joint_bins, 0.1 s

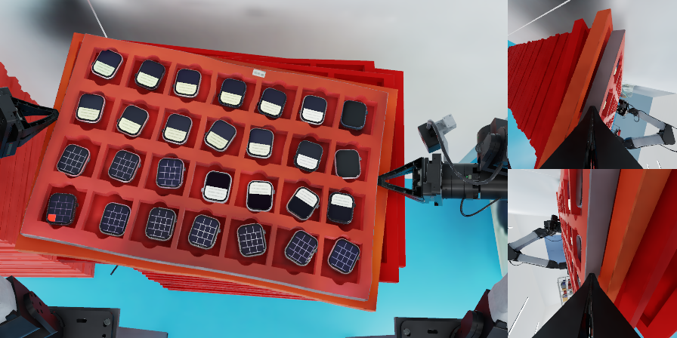R joints -13 127 46 -30 -69 -26, 260 -207 -25, 8 94 -33, 5 -34 -94, 0. L joints 30 111 54 -29 56 -4, 338 343 28, 45 -70 -56, 29 -47 83, 0. Camera -2 0 850, 30 1 -95, 3 -100 0

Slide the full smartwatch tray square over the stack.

118 124 124 133 136 131 0 136 124 131 134 118 127 0
